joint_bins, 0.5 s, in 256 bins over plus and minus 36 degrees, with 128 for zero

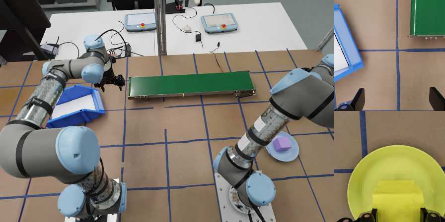R joints 39 -60 91 -120 -88 -50, 515 -787 80, 1 0 -100, 0 -100 0, 52. L joints -89 -97 -98 -75 91 1, 530 260 244, 0 0 -100, 1 -100 0, 87. Camera -124 -11 1096, 51 -1 -86, -5 -100 -2

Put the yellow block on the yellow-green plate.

128 131 129 124 127 128 254 128 128 128 128 128 128 254
